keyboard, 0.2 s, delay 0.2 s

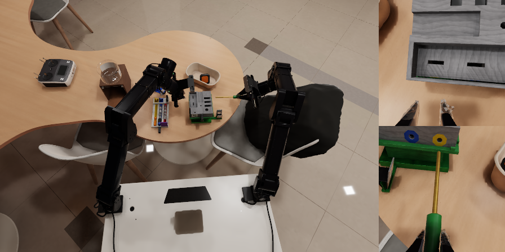R 237 850 614, -84 55 2, -3 -8 100, 14. L -39 822 602, 47 86 20, 7 19 -98, 20. Camera 927, -1 88 47, 100 1 0

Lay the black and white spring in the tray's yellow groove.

R> x14 L> a1 x1
